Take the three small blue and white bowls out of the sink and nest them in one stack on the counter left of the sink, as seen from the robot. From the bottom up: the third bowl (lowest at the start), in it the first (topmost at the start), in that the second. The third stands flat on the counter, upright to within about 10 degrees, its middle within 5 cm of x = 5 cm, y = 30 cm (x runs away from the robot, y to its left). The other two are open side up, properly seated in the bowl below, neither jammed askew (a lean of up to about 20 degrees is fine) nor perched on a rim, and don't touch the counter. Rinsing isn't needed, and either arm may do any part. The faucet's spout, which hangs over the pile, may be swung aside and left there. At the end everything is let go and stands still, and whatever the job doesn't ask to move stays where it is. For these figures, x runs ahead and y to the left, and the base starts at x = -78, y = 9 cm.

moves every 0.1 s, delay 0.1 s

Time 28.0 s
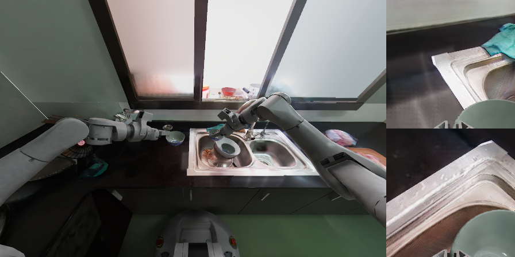C539 R531625384456580540564497577004e601580287 L463611376547559566587483454004e381558249 E500539

R499488507 L495501499
R491491504501500499497 L493501498
R488492502e502485512 L492502497
R490490504 L492503497
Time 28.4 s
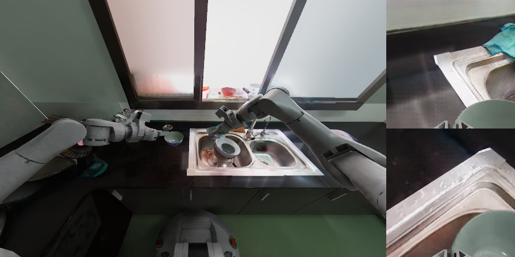C539 R529622385457581540564496577004e603575290 L461612376547559566587483454004e381557247 E500539

R491489508502500499497 L491503497
R487492504e497488512 L491503497
R486493503e497488512 L492504497
R489490508501500499497 L492503497
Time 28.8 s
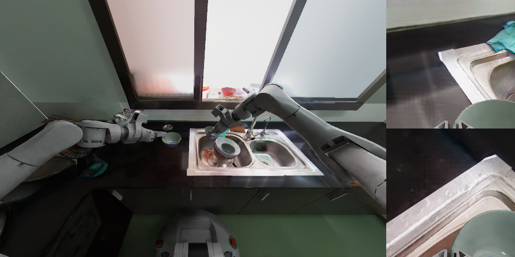C539 R524621387458581541564494577004e602572294 L457613375547559566587483454004e380556245 E500539

R487493507 L492502497
R485496504 L492503497
R486498504501500499497 L492503497
R486498504e496490509 L492503497
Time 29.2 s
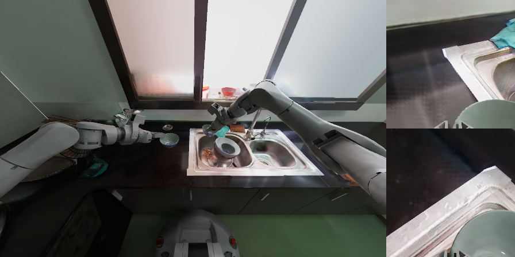C539 R519619390460581542564492576004e598569298 L454614374547559566587483454004e380556242 E500539

R486499504e497489509 L492503497e501505493
R489494510501500500497 L492503497500500499496e501505493
R488496509 L492503496
R486498506501499499497 L492504497
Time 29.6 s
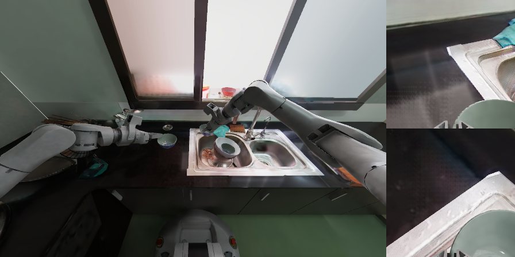C539 R515620391460582542564492577004e596567301 L451614373547559566587483453004e380557240 E500539

R487500507e497489508 L492503498
R487501507e499487508 L492502497
R489495512 L492502497
R488497511502500500497 L491503497
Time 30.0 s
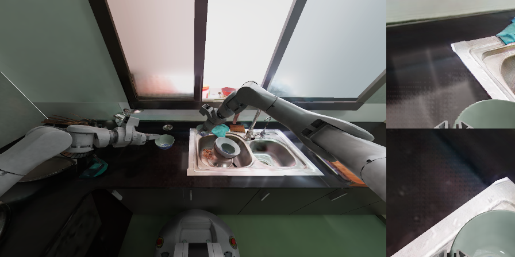C539 R510622394461582542563490577004e593565304 L447615372547559566587482453004e380557237 E500539

R486502507 L491503497500499499496
R488501507e497488508 L492502497
R488501507501500499497e498485509 L493503497
R489494512 L492502498
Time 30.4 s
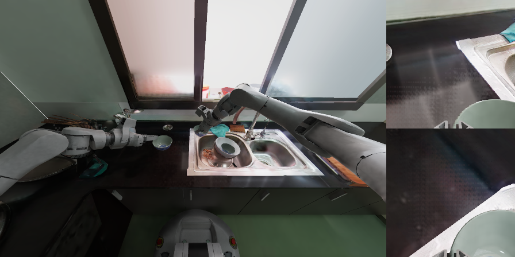C539 R505625395462582542563489577004e591564306 L444616371547558566587482454004e380557235 E500539

R486496511 L491502497
R487501506 L492502497
R488501507501499500497e493491507 L493502497
R487502507e492489508 L492502498
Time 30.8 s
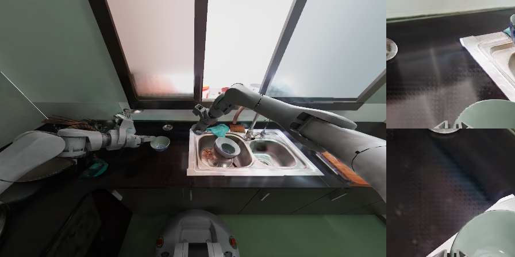C539 R501626398463582543563488577004e587561308 L440617370547558566587482454004e380556233 E500539

R486497510501500500497 L491502498
R485498509 L491502497500500498497
R484501507501500499497 L491502497
R488501506 L492502498
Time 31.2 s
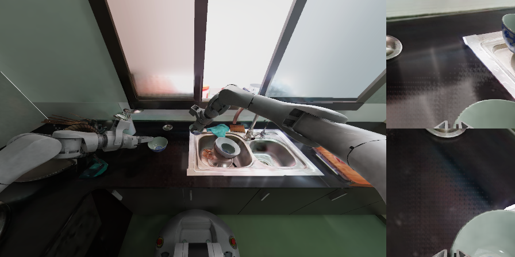C539 R496628401464582544563487577004e584559311 L437618369548558566587481454004e380556232 E500539

R488501506e492492506 L493502498
R488501508e491490506 L492501498
R486497510501500500497 L491502497
R486498507 L492502498
